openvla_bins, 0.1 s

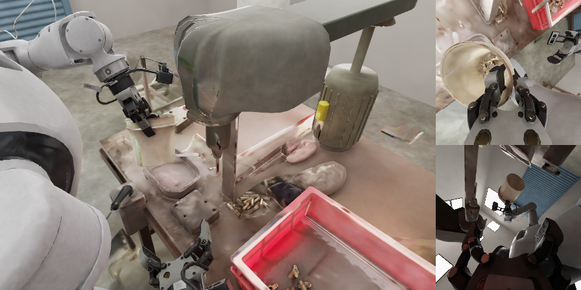R -82 174 576, -23 -59 78, -88 47 10, 121. L -165 -35 722, 48 83 28, 10 27 -96, 10. Camera 687, 0 -77 -64

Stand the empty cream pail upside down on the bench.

125 125 136 123 117 138 255 133 134 120 115 122 122 0
